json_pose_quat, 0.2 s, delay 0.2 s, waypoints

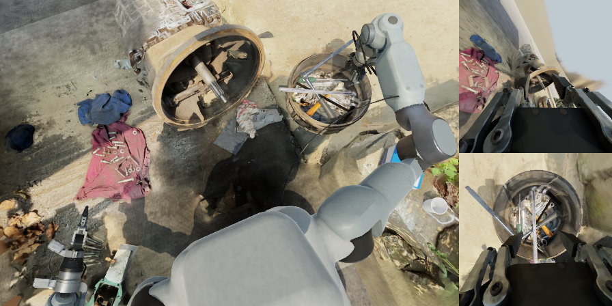R 425 -631 306, -1 -4 -100, -96 26 0, 74. L 307 433 401, 87 -49 -6, -17 -42 89, 46. Camera 133 -4 1343, 18 -7 -98, -38 -92 0
{"right": {"position": [0.425, -0.631, 0.306], "rotation": [0.016, 0.607, -0.795, 0.011], "gripper": 0.074}, "left": {"position": [0.307, 0.433, 0.401], "rotation": [0.497, 0.697, 0.213, 0.472], "gripper": 0.046}}

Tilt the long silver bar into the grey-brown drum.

{"done": true}
